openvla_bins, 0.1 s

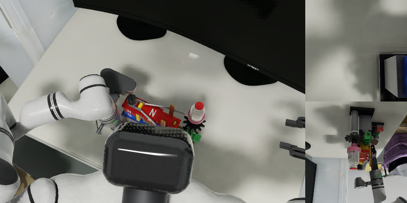R 286 70 673, -87 -19 46, -37 86 -35, 46. L -105 85 989, 6 31 95, 89 42 -19, 28. Camera 981, 0 -42 -91

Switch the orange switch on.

128 128 128 128 128 128 192 128 128 129 128 128 128 117
